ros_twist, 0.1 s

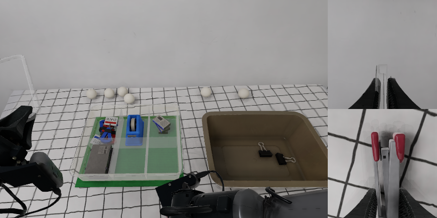R 120 -2 23, 10 3 -99, 37 -93 1, 18. L 267 283 269, 100 -6 0, 0 0 -100, 6. Camera 13 18 546, 69 2 -73, 0 -100 -3

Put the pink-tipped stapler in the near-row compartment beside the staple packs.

right_twist: {linear: {x: 0.052, y: 0.012, z: 0.140}, angular: {x: 0.02, y: -0.01, z: -0.23}}
right_gripper: {position: 0.013}
left_twist: {linear: {x: 0.000, y: 0.000, z: 0.000}, angular: {x: 0.00, y: 0.00, z: 0.00}}
left_gripper: {position: 0.000}
